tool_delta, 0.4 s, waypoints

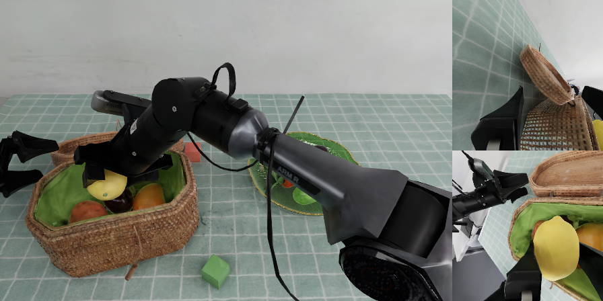R -184 369 334, -64 76 13, 72 53 45, 62. L -351 423 427, 57 45 69, 60 -80 2, 93. Camera 517, 1 68 74, 100 -1 0

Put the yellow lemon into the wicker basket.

R486515531495495499489 L500500500500500500501
